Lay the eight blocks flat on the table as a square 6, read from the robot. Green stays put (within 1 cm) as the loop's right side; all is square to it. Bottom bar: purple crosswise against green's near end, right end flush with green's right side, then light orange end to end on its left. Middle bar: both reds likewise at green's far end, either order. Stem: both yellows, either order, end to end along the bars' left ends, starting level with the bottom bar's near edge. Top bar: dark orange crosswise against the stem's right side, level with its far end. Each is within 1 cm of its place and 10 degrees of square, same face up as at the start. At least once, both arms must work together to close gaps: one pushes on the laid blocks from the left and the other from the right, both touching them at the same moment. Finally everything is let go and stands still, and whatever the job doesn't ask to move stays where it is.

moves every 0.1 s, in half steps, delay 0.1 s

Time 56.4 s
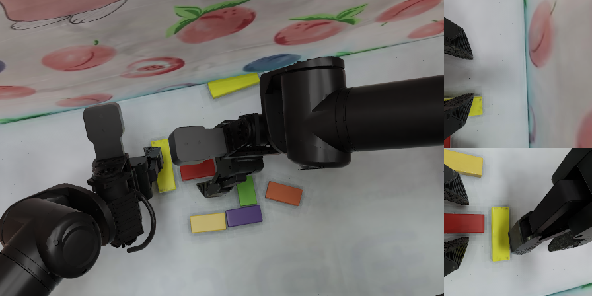C579 R489744289455589494485499599047e579626280 L460743296491589544598500519049e423644207

R555478489500514500500 L519496505
R567486488500518500500 L539494509
R570494482498518500500 L549492511
R543498485498510500500 L528492511
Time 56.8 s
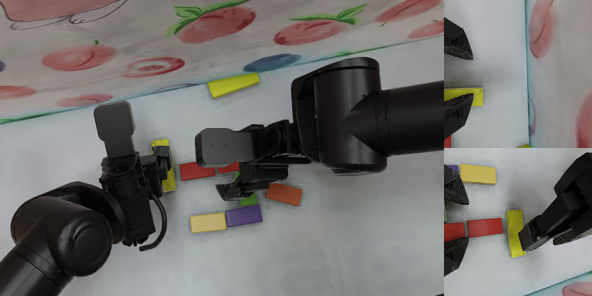C579 R500741287454589499496499600047e590624280 L467742296491589544598500519049e425645208

R535502488500510500500 L518498511
R535502488500510500500 L516502511
R539504485498510500500 L519502509
R530504489498508500500 L512500512
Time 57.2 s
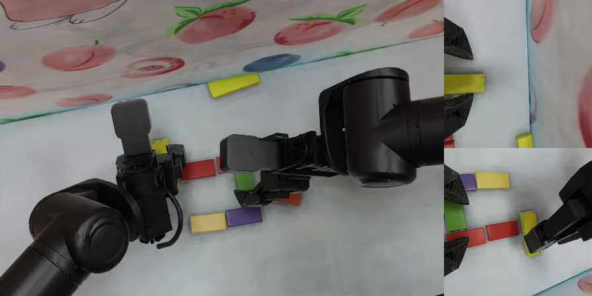C579 R506741285454589502502499600047e596624279 L470743297491589544598500519049e428647209

R522502490498506500500 L508500512
R518500493500506500500 L508498510
R511500494 L503498509
R511502494 L499498508
